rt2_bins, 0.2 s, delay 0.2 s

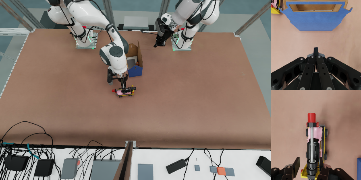R 550 -60 152, 17 2 -98, -98 -12 -17, 44. L 247 181 263, 8 -42 -90, -98 -19 0, 0. Camera 839 28 932, -32 0 -95, -2 100 1

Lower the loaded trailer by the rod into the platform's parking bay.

0 130 127 114 128 128 128 127 128 128 128 128 128 128 254
